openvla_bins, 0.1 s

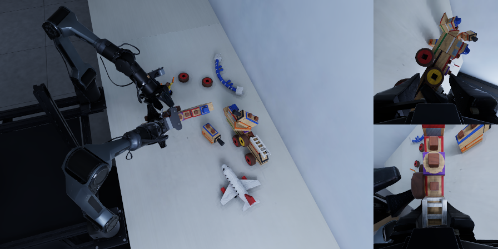R -100 -7 1179, 7 -16 99, 29 95 13, 31. L -82 -74 1170, 61 68 41, 63 -10 -77, 68. Camera 1129, 0 -56 -83

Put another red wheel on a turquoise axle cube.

128 128 128 128 128 128 47 131 113 140 146 130 133 175
